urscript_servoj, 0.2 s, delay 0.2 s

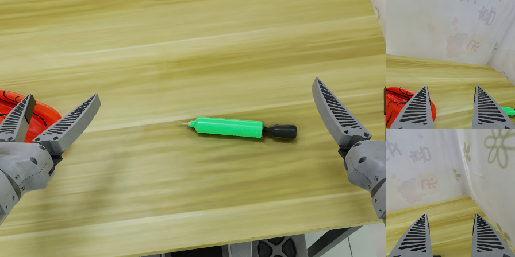R joints -146 6 8 -162 15 -16 7, 348 -249 165, 95 3 -32, -3 -98 -19, 106. L joints 124 1 -26 -164 -31 52 -19, 373 190 138, 83 -34 -44, -22 -93 30, 105. Camera 34 15 803, 39 -3 -92, -8 -100 0
servoj([-2.5519, 0.0971, 0.1481, -2.8260, 0.2701, -0.2779, 0.1273]) # right
rq_move(30) # right
servoj([2.1697, 0.0138, -0.4460, -2.8546, -0.5466, 0.9069, -0.3258]) # left
rq_move(31) # left

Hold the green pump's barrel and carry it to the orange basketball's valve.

servoj([-2.5968, 0.0942, 0.1296, -2.7538, 0.4284, -0.1814, 0.1591]) # right
rq_move(56) # right
servoj([1.9422, 0.3011, -0.4487, -2.7301, -0.5804, 1.0414, -0.4704]) # left
rq_move(56) # left
